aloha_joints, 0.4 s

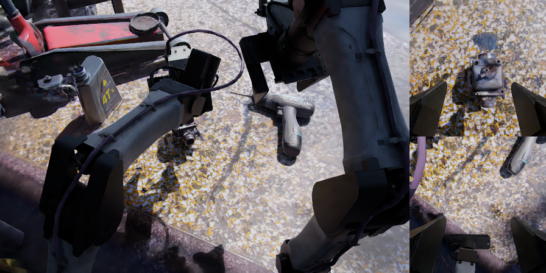R joints -10 85 111 -87 -5 -10, 278 -271 321, 49 0 -87, 1 -100 1, 87. L joints -45 127 111 -30 -37 -29, 458 -110 155, 83 2 -56, 0 -100 -4, 87. Camera -123 7 750, 60 -20 -77, -31 -95 0
[-0.793, 2.214, 1.944, -0.520, -0.648, -0.501, 1.00, -0.177, 1.489, 1.937, -1.514, -0.083, -0.167, 1.00]

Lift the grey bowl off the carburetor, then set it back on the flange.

[-0.805, 2.268, 1.998, -0.487, -0.685, -0.519, 1.00, -0.177, 1.489, 1.937, -1.514, -0.083, -0.167, 1.00]
